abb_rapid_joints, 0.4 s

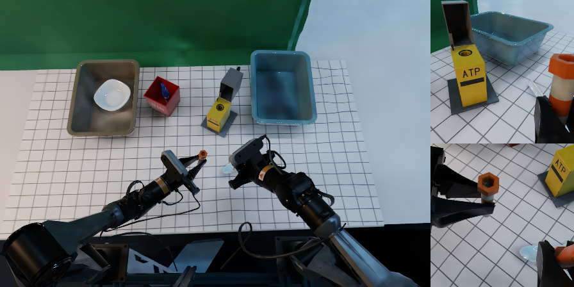R joints 29 66 -46 14 32 -13, 259 -106 190, 51 46 -73, 60 -79 -8, 15. L joints -41 91 -27 13 -47 -5, 275 -2 145, 60 -76 -24, -79 -62 0, 16. Camera 73 -32 878, 33 -2 -94, -3 -100 1
T_ROB_R: MoveAbsJ [28.8,66.5,-45.6,14.0,31.6,-12.5], vmax, fine, tool0;
T_ROB_R: g_MoveTo 15.3;
T_ROB_L: MoveAbsJ [-41.4,90.7,-27.2,12.6,-46.5,-5.1], vmax, fine, tool0;
T_ROB_L: g_MoveTo 15.6;

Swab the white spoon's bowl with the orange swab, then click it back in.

T_ROB_R: MoveAbsJ [29.8,63.0,-38.3,6.9,25.5,-5.8], vmax, fine, tool0;
T_ROB_R: g_MoveTo 0.0;
T_ROB_L: MoveAbsJ [-41.3,90.9,-26.9,12.8,-45.6,-5.1], vmax, fine, tool0;
T_ROB_L: g_MoveTo 0.0;
